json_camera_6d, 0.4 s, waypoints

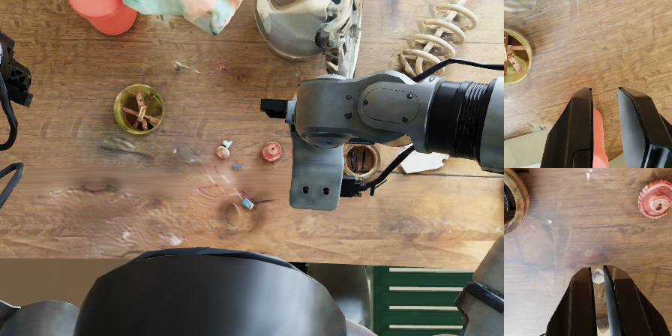R 68 -45 640, 2 4 100, -100 -9 2, 5. L -244 -91 569, 0 6 100, -93 -36 2, 14. Camera 705, -1 -4 -100
{"right": {"position": [0.068, -0.045, 0.640], "rotation": [-0.089, 0.995, -0.040, -0.996, -0.089, 0.019], "gripper": 0.005}, "left": {"position": [-0.244, -0.091, 0.569], "rotation": [-0.358, 0.932, -0.050, -0.934, -0.357, 0.023], "gripper": 0.014}}

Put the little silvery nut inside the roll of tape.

{"right": {"position": [0.102, -0.033, 0.654], "rotation": [-0.103, 0.994, -0.034, -0.995, -0.103, 0.008], "gripper": 0.000}, "left": {"position": [-0.244, -0.091, 0.569], "rotation": [-0.357, 0.932, -0.052, -0.934, -0.357, 0.021], "gripper": 0.014}}
